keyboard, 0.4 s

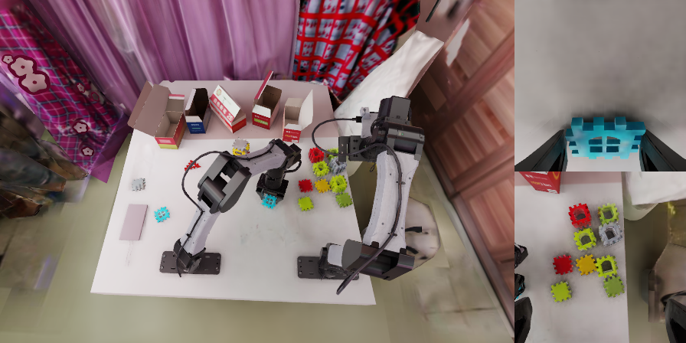R 290 650 408, 1 90 44, 100 0 -2, 98. L 49 929 379, -9 96 -26, 95 0 -31, 54. Camera 944, 0 88 47, 100 0 0

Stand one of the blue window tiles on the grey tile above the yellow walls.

L> x10
